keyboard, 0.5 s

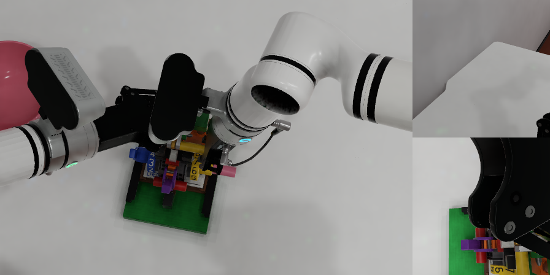R 2 901 267, -23 97 5, 20 0 98, 23. L -41 831 300, 71 56 43, 56 -8 -82, 18. Camera 1035, 0 95 30, 100 0 0

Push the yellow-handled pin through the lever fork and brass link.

R> d28 r36 w3 i1 q2 j2 L> x18
